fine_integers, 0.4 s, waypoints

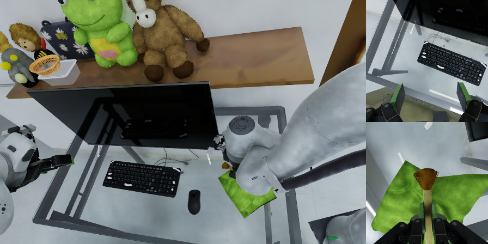R 308 -108 73, 5 5 -100, 77 -64 1, 12. L 349 448 397, 49 1 -87, 2 -100 0, 87. Camera -27 -18 910, 61 8 -79, -18 -95 -24
30756,-10785,7277,-28225,-13158,-1108,1227,34918,44816,39720,-30328,-282,-7934,8748

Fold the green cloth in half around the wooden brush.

30249,-10959,7863,-28150,-13273,-946,0,34919,44815,39723,-30327,-281,-7934,8749
